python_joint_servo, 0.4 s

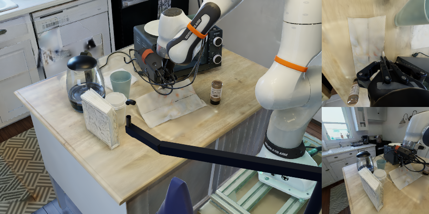R joints -28 13 28 -137 -21 156 119, 537 3 87, 14 -4 -99, 97 -20 15, 8. Camera -313 879 924, 55 -56 -62, -71 -71 0
arm.servo_j([-0.497, 0.235, 0.481, -2.391, -0.365, 2.731, 2.085])
arm.gripper.move(0.008)

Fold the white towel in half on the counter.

arm.servo_j([-0.370, 0.414, 0.342, -2.299, -0.559, 2.823, 2.232])
arm.gripper.move(0.003)
